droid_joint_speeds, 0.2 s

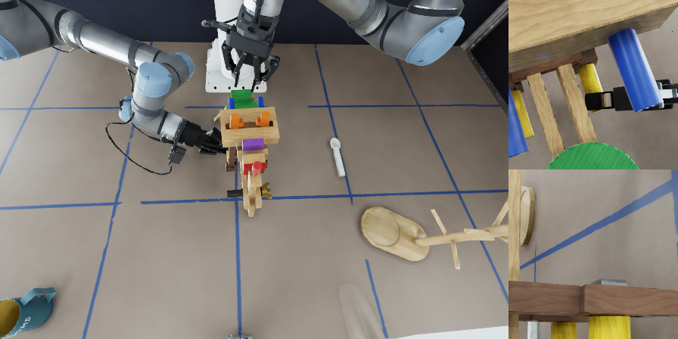R joints 28 -54 87 -197 -104 -81, 450 -26 76, 19 87 -45, -3 -45 -89, 22. L joints -29 -137 -116 -73 -106 -58, 371 27 285, 12 -17 -98, -27 -95 14, 42. Camera 807 5 703, -41 7 -91, 6 100 5

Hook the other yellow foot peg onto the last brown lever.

[-0.01, 0.00, -0.03, 0.03, 0.01, 0.00, 1.00, 0.00, 0.00, 0.00, 0.00, 0.00, 0.00, 0.52]
